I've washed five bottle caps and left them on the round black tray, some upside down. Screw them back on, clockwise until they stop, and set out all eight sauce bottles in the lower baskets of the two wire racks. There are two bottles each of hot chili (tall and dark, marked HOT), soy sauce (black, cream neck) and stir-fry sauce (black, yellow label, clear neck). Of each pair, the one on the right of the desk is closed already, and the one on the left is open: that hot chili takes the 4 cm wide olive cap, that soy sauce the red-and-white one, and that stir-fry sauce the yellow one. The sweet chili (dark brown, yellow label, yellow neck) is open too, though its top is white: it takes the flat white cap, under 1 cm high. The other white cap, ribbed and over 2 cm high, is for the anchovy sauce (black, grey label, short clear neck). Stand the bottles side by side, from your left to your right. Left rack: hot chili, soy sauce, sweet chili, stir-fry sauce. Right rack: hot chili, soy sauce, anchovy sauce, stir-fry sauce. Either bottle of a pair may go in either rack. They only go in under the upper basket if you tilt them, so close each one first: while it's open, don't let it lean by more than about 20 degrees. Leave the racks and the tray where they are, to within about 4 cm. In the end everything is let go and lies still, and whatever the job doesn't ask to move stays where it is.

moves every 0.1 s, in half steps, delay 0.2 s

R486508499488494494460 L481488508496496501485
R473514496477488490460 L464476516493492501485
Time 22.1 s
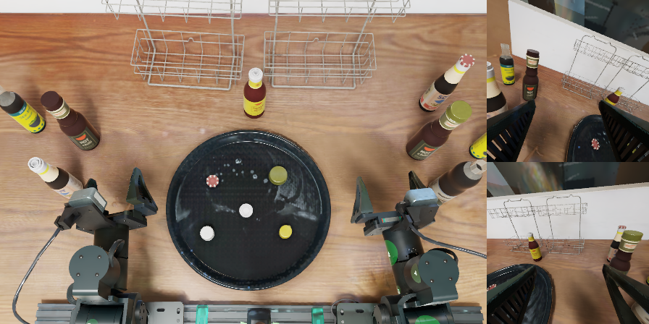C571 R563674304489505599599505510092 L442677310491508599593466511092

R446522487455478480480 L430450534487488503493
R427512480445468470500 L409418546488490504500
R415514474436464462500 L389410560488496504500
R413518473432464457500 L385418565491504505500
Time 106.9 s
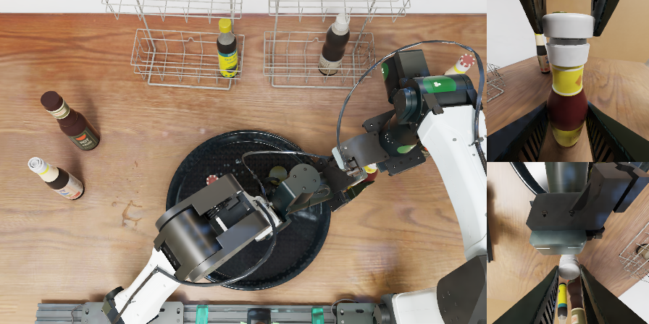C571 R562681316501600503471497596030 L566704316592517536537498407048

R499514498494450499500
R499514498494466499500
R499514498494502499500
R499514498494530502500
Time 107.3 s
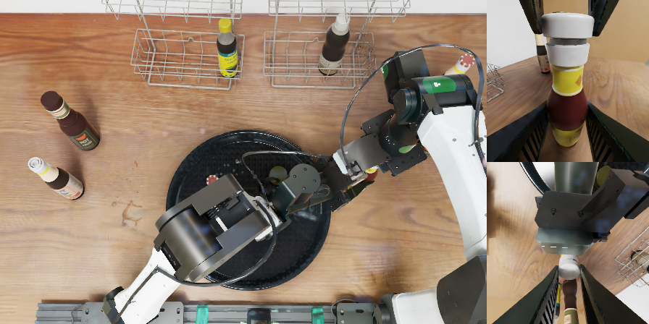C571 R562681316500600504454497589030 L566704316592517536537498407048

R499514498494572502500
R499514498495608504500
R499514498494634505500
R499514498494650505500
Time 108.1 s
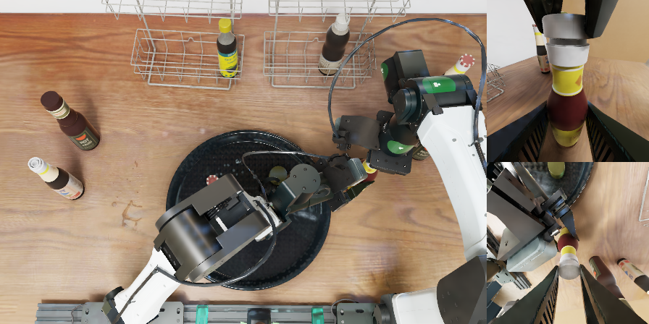C571 R562681316501600503545497589030 L566704316592517536537498407048

R497512503495666507500
R496508508495666507500
R498508510495666507500
R498506510495666507500
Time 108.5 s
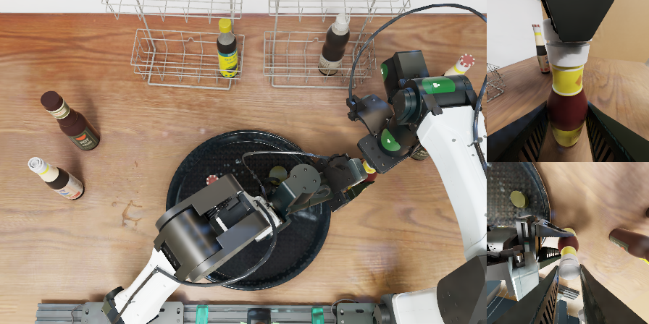C571 R563682316501600503595498532030 L567704316592517536537498407048

R496500508498666507500
R496498511498666507500
R496498511498666507500
R496496511499666506500
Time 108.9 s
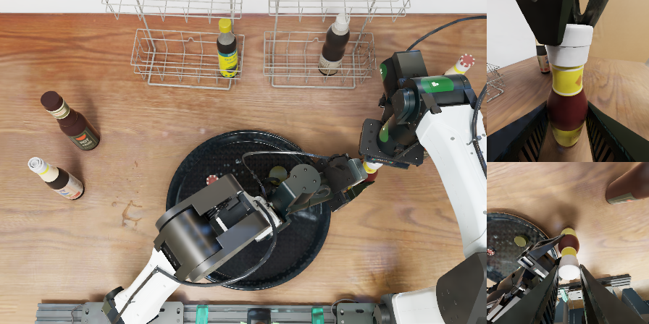C571 R563682316501600503590501456030 L567704316592517536537498407048

R496496511499666506500
R496494511499666506500
R494494512501656507500
R493494513501646507500
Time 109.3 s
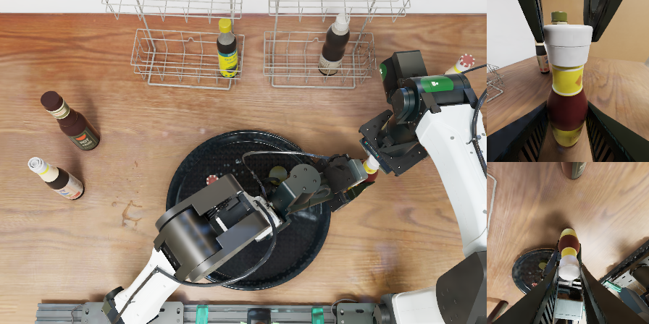C571 R564682315502600502534502406030 L567704316592517536536498407048

R493494511502620506500 L498498504
R492494506501596507500 L498500504
R491494508501562507500 L498500504
R492494509502542506500 L498500504
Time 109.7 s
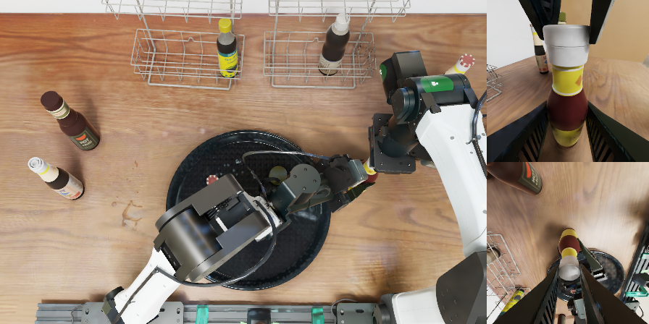C571 R564682314503600502480502402030 L567704315592517535536498407048

R492494509502530506500 L498500504
R493494508502522506500 L498498504
R492494506499518506500 L498500504
R492494506499516506500 L498500504
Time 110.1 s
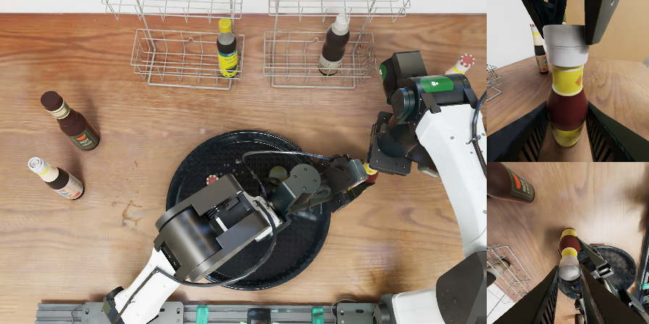C571 R564682314502600502468502405030 L567704315592517535536498407048

R492494509502512506500
R492494509502510506500
R493494508501506504500
R495496507
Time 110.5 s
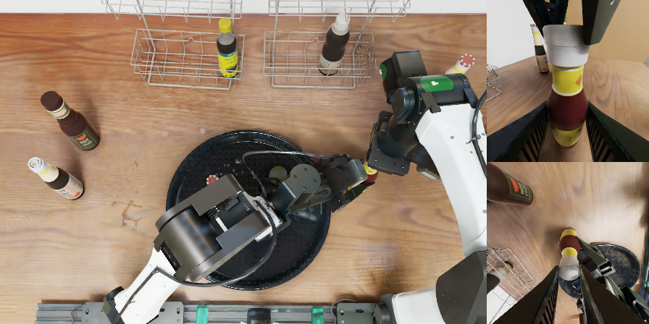C571 R564682314502600502463502407030 L567704316592517536537498407048

R494496505
R495496504
R497496503 L502502496
L502502496
